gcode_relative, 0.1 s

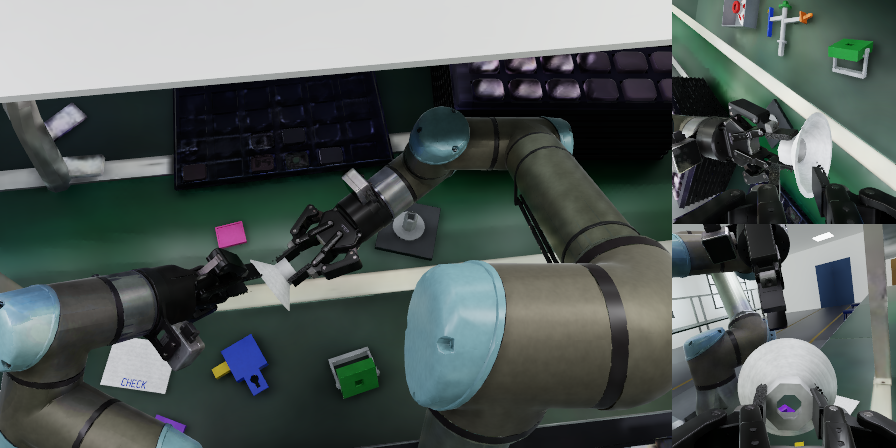R 384 38 228, -51 85 -15, 85 48 -21, 37. L 348 102 296, 36 -61 -71, -35 61 -71, 29. Camera 72 2 1024, 43 -5 -90, -11 -99 0

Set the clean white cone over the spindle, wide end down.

T1 G91 G1 X-2.4 Y-7.4 Z-9.5 A-1.0 B-4.1 C2.4 S27.0
T2 G91 G1 X0.0 Y0.0 Z0.0 A0.0 B0.0 C0.0 S28.9
